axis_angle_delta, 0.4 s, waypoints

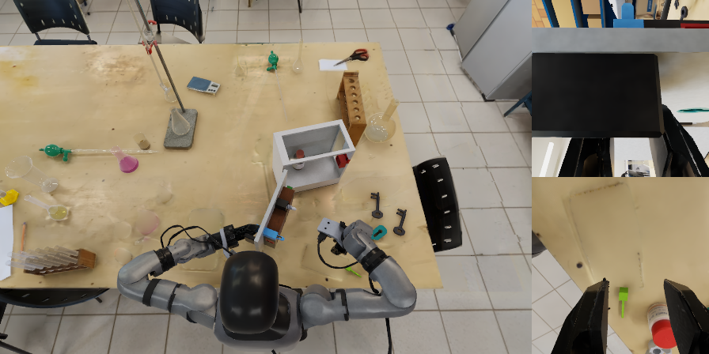R 187 -242 128, 2 13 -99, 84 -53 -5, 39. L 219 14 210, 32 -95 0, 0 0 -100, 22. Camera -12 -25 1024, 44 1 -90, 0 -100 -1

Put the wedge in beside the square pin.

right position: -5.3 -5.8 -7.5; rotation: -0.94 0.16 -0.30 7.2; gripper: 4.0
left position: 0.0 0.0 0.0; rotation: -0.12 -0.99 -0.07 0.1; gripper: 1.0
